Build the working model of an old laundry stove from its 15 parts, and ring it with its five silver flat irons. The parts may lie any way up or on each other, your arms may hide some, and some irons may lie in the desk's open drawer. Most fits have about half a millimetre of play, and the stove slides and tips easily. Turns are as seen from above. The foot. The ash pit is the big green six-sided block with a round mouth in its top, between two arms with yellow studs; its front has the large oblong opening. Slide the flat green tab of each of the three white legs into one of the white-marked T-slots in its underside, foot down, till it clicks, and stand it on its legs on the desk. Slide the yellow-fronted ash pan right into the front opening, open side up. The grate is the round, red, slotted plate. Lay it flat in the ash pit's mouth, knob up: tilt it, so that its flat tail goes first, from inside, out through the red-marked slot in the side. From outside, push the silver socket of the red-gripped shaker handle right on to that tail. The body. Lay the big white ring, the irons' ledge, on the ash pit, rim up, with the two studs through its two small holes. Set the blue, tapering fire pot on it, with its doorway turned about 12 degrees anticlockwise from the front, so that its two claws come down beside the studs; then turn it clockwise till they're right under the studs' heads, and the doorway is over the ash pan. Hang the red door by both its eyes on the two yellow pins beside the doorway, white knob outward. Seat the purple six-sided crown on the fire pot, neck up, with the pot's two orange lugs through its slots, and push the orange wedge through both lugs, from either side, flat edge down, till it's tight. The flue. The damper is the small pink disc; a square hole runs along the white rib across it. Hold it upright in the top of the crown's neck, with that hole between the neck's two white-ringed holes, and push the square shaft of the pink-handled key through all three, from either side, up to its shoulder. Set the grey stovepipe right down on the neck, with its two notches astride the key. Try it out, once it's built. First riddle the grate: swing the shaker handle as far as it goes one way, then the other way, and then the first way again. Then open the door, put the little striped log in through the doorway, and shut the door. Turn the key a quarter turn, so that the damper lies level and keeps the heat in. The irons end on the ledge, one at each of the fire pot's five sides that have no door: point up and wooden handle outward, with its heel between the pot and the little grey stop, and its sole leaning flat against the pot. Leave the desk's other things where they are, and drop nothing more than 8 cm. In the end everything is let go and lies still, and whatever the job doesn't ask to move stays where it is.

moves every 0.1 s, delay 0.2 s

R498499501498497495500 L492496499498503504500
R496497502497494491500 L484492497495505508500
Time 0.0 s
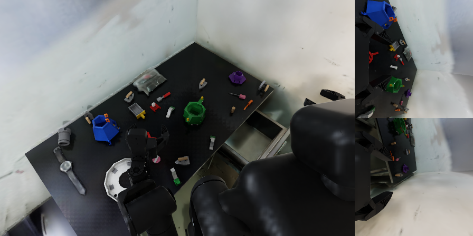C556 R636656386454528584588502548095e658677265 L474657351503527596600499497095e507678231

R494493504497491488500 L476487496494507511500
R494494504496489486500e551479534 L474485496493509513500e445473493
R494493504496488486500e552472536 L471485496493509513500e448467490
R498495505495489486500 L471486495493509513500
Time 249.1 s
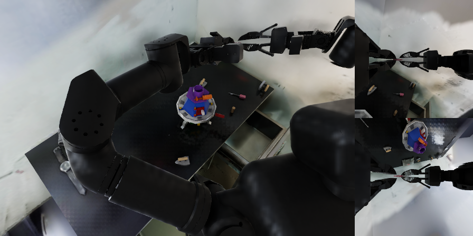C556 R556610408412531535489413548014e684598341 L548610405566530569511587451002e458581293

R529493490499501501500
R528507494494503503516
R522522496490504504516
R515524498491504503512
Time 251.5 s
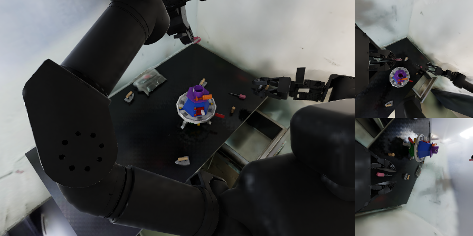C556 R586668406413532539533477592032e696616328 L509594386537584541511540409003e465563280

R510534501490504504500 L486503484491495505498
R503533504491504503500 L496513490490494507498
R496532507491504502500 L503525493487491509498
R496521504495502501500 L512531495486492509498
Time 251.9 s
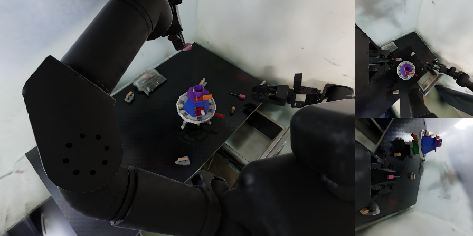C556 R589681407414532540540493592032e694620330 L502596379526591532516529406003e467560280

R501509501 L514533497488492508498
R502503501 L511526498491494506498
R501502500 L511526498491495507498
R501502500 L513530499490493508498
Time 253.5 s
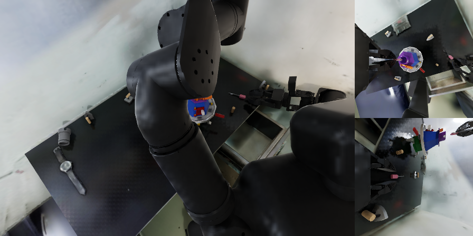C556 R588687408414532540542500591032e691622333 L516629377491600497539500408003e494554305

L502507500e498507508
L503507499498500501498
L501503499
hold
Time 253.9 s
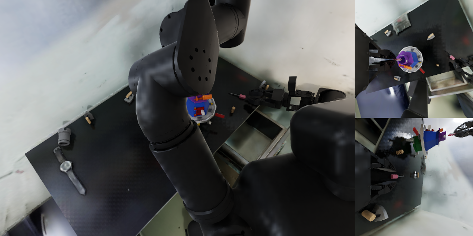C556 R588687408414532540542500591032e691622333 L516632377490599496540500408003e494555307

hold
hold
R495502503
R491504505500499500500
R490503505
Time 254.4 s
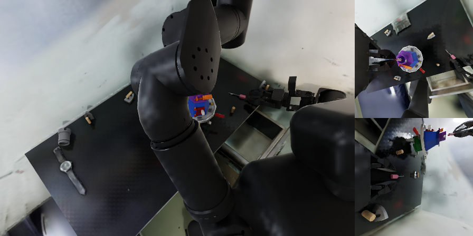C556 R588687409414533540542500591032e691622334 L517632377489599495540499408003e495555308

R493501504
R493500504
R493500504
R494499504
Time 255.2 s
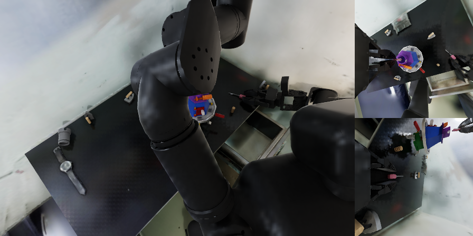C556 R583690411414533539541500591032e687624338 L517632377489599495540499408003e495555308

R499496502500500500478
R499497501500500501486
R499497500501500501486
R499497500501500501486
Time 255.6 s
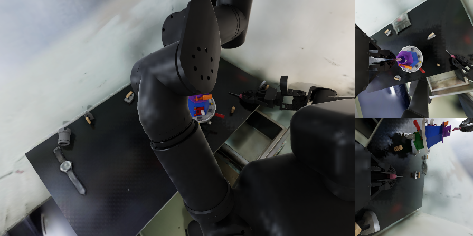C556 R583690412414534539541500591016e687624338 L517632377489599495540499408003e495555308

R499497500
R499498500
R499498501
R499498501
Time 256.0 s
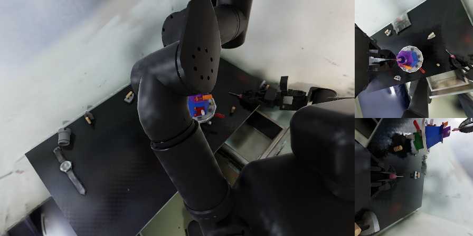C556 R582690411414533539541499591016e687624338 L517632377489599495540499408003e495555308

R499497500
R499497500
R499497500
R499497500
R499497500
R499497500
R499497500
R499498500
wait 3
R498485499498499501490 L493495498
R497471498497499502490 L485490496
R492467497492498506490 L482487496
R487475492487496508490 L483487496
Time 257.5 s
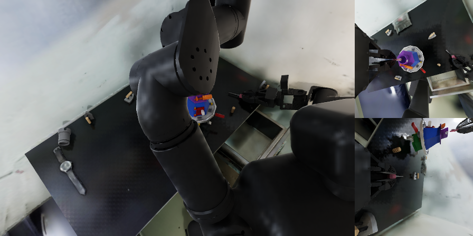C556 R582687411413533537540502592016e687623338 L515631376489599494540499408003e494555307

R486481490485495508490 L490492498
R485482490484495508490 L497497500
R484483490484495507490
R485483491484494507490
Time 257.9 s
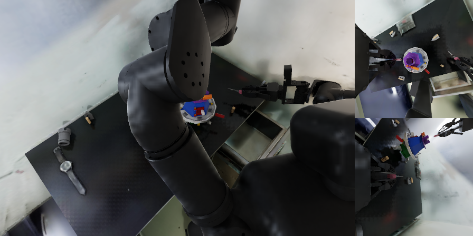C556 R577677407408529526534524591016e688620338 L509627375489599495541499409003e491554303

R485483492484494506490
R486484493484495505490
R485482492484494505490 Le496503501
R486483492483494505490 Le496503502
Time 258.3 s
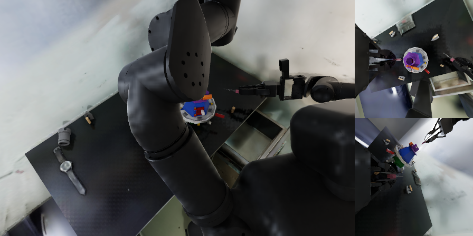C556 R571670403404524512523550584015e685618341 L509627375489599495540499409003e491554303

R486483492483494504490 L502501499
R486484492483493503490
R485482492483493503490
R486483493484493502490
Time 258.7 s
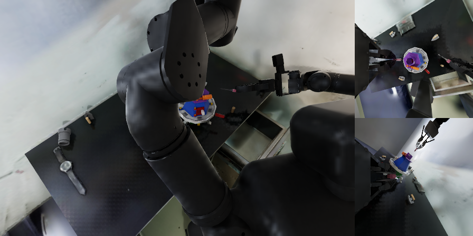C556 R565664398402519497511571569015e680616346 L509627375489599495540500408003e490555303

R486483492484493501490
R486483493483493501490
R486483493483492501490
R486484493483492500490
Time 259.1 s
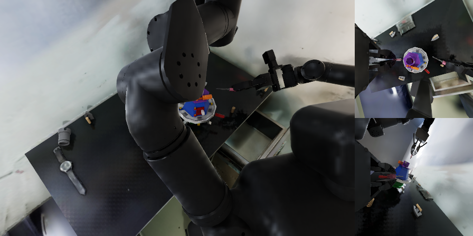C556 R559657394403513482502587549015e673614351 L509627375489599495540500408003e490555303

R487485493483493499490
R487485493484492498490
R488486494485492498490
R488487495488494498490
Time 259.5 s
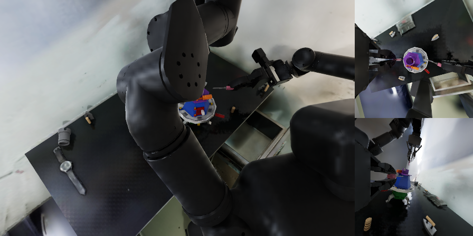C556 R553649389406506467497597525015e661611357 L509627375489599495540499408003e490555303

R492492497490495498490
R492494498493496498490
R492498499496498498490
R494497499
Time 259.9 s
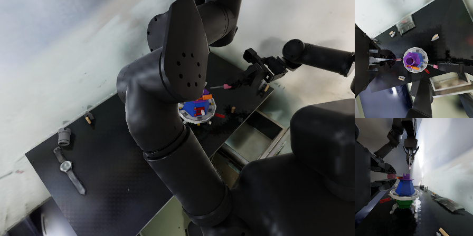C556 R549644387409501458498600508015e650610361 L509627375489599495540499408003e490555303

R495498498497499500490
R494498497497498499490
R494498498497498499490
R495498499497499499490
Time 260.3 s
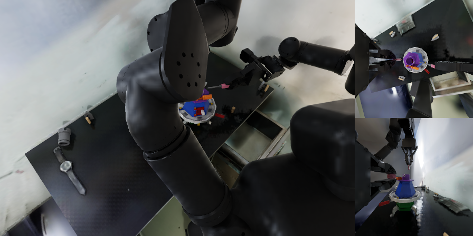C556 R546643386410500456499600504015e645610362 L509627375489599495540499408003e490555303

R497499500
hold
Le496503502
Le496503502
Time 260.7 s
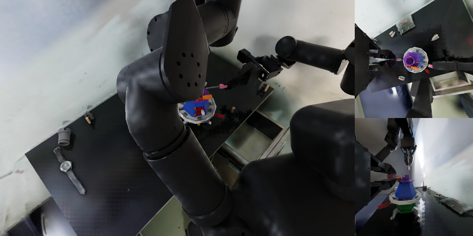C556 R544643385411500455500600501015e642610363 L509627375489599495540499408003e490555303

hold
hold
hold
L507502501
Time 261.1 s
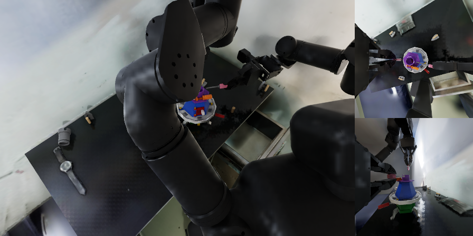C556 R544643385411500455500600500015e642610363 L509627375489599495540499408003e489556304

L513504503
L514505503
L509503502
L506504502
L505505503
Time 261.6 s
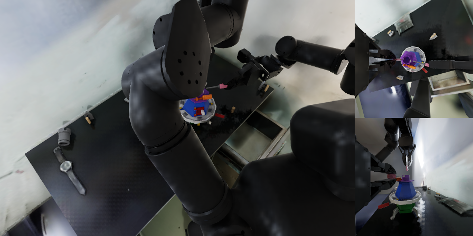C556 R544643385411500455500600500015e642610363 L513629375489599494540499408003e491556306

L505505502
L504505502
L504505502
L505505501
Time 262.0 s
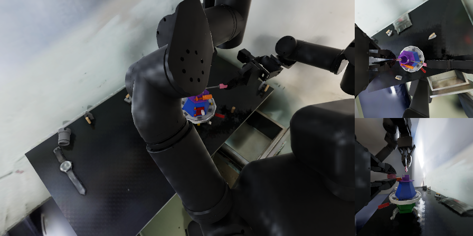C556 R544643385411500455500600500015e642610363 L515630376489599494540499408003e492557307

L504503501
L502501501e497504503
Le497504502
hold
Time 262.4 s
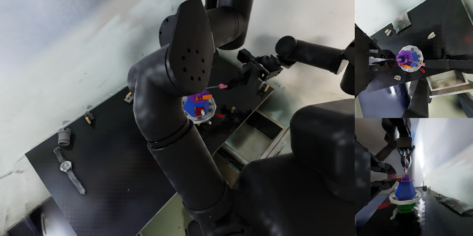C556 R544643385411500455500600500016e642610363 L517632377489599495540499408003e493557309

hold
hold
L500503500
L500506500501500499498
L500507500
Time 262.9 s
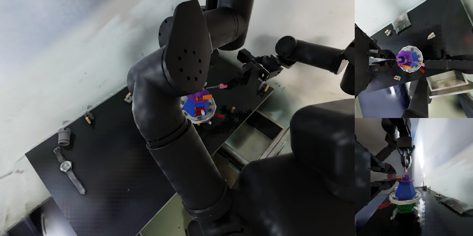C556 R544643385411500455500600500016e642610363 L517632377489599495540499408003e492558309

L500507500
L500507500
L500504500
L500502500501500499498
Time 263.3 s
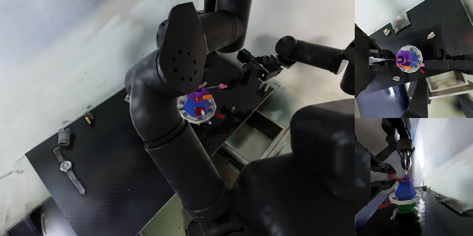C556 R544643385411500455500600500016e642610363 L517635377490599496540500408003e491559310

L500502501
hold
hold
hold
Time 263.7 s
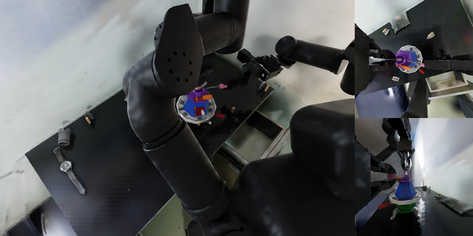C556 R544643385411500455500600500016e642610363 L517636377491600496540500408003e489560310

hold
L500502500
L500504500
L500505500
L500505500
L500505500
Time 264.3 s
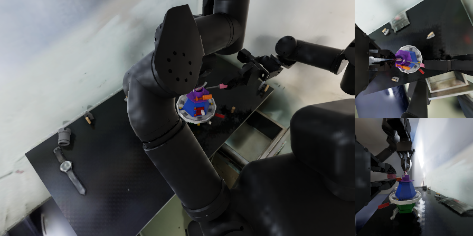C556 R544643385411500455500600500016e642610363 L517637377491600496540500408003e489561310

L500505500
L500505500
L500505499
L500503500499501504498
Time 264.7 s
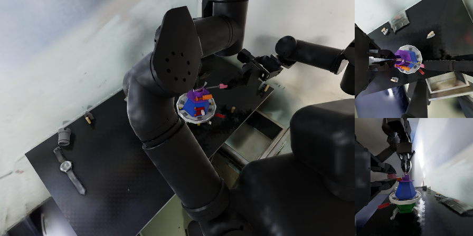C556 R544643385411500455500600500016e642610363 L517639377491600496540500408003e489561311

L500501500498501508498
L500499500497501509498
L500498501496501509498
L500498502496501509498
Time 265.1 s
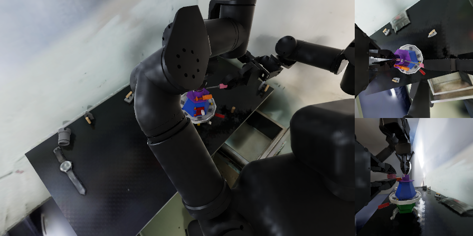C556 R544643385411500455500600500016e642610363 L517640376484599494539501408003e493561313

L500498502497501509498
L499498502497501509498
L499498502496501509498
L499498502497504508498
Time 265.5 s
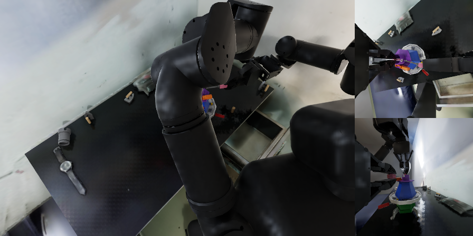C556 R544643385411500455500600500016e642610363 L518640377471595489537501407003e503559316

L499498502499507507498e504502503
L500498501499508506498e499503503
L502501499497508505498
L501501500497508506498
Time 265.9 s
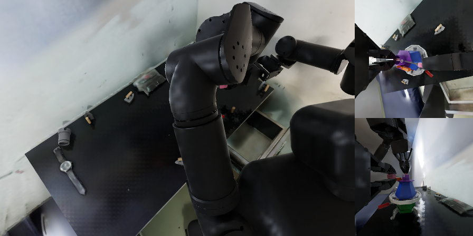C556 R544643385411500455500600500016e642610363 L517639378460591489531502405003e509559317

L500500500498508507498
L499499500499504504498
Le496503502
Le495503502
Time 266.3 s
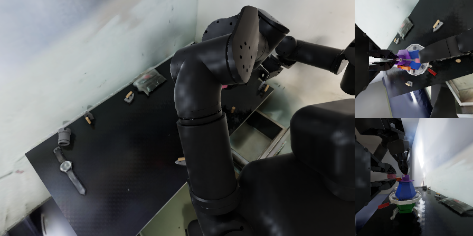C556 R544643385411500455500600500016e642610363 L518639378452587491520501402003e511559318

hold
hold
hold
L500500499500500500509
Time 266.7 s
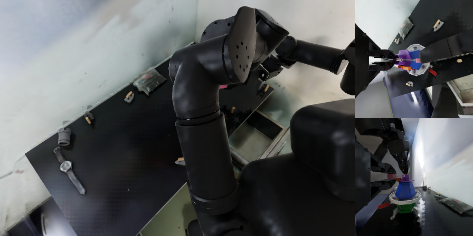C556 R544643385411500455500600500016e642610363 L518639378451587491520501402003e510560318

hold
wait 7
R497500499499499501490
R495500498
R495501498
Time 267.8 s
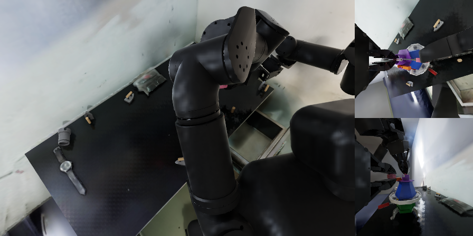C556 R544642385411500454500600500016e642610363 L518639377451587491520501402003e510560318

R498500499
R498500500499500500490
hold
hold
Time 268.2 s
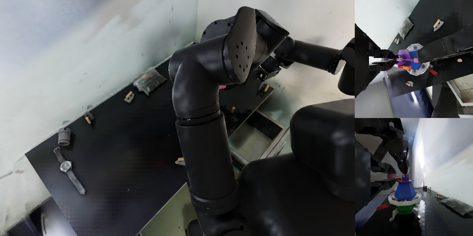C556 R543643385411499454499600499016e640610363 L518639377451587491520501402003e510560318

hold
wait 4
R499500499
R497501499498500500490
R497501499
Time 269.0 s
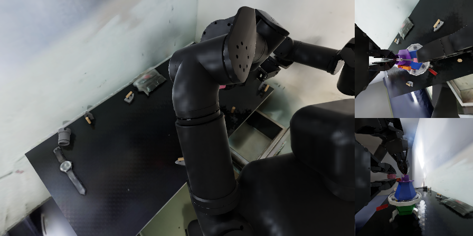C556 R542642385411499454499600499016e639610363 L518639377451587491520501402003e510560318

R498501499
R498500499
R497501499
R497501499
